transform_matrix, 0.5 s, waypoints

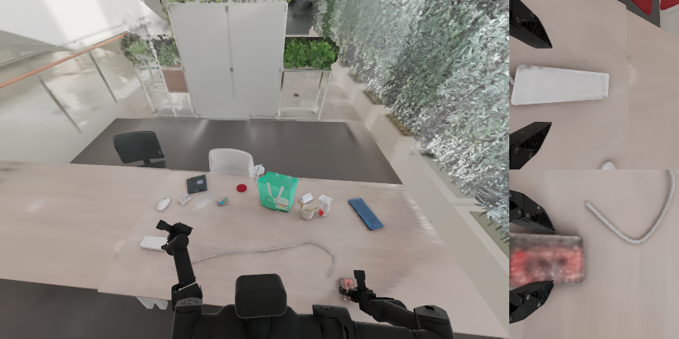R 244 -525 14, 41 0 -91, -1 -100 -1, 75. L 477 599 97, 7 68 -73, 99 -10 0, 108. Camera -51 0 1299, 70 2 -71, 3 -100 -1
right matrix: 0.911 -0.011 0.411 0.244 -0.012 -1.000 0.001 -0.525 0.411 -0.006 -0.912 0.014; gripper: 0.075
left matrix: 0.076 0.995 0.072 0.477 0.730 -0.104 0.676 0.599 0.680 0.001 -0.734 0.097; gripper: 0.108

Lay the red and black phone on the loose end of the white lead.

right matrix: 0.906 -0.014 0.424 0.330 -0.014 -1.000 -0.004 -0.505 0.424 -0.002 -0.906 0.055; gripper: 0.055
left matrix: 0.076 0.995 0.071 0.477 0.730 -0.103 0.676 0.599 0.680 0.000 -0.734 0.097
